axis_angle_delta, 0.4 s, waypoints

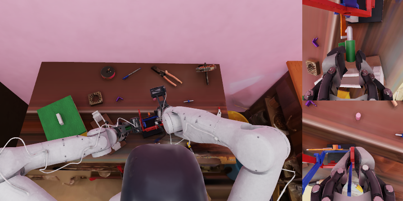R 500 -49 182, 59 21 -78, 31 -95 -2, 6. L 416 119 116, 49 -36 -79, -87 -28 -41, 18. Camera 78 14 1111, 45 -2 -90, -1 -100 1

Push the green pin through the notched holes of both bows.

right position: -0.3 -0.1 -0.3; rotation: -0.27 0.23 -0.94 0.4; gripper: 0.0
left position: 0.2 -0.4 0.0; rotation: -0.84 0.41 -0.35 0.5; gripper: 0.0
